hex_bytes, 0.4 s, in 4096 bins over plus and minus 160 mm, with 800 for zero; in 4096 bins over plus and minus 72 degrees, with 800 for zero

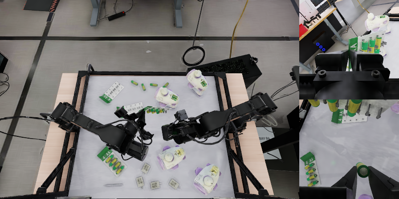R 99 802 230, -51 80 32, 84 40 37, 13. L -25 722 280, 45 27 85, 69 50 -52, 1. Camera 1031, 0 91 42, 100 -1 0

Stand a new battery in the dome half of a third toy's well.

4B98146BD73F6F7524FFF800800800800800800FFF
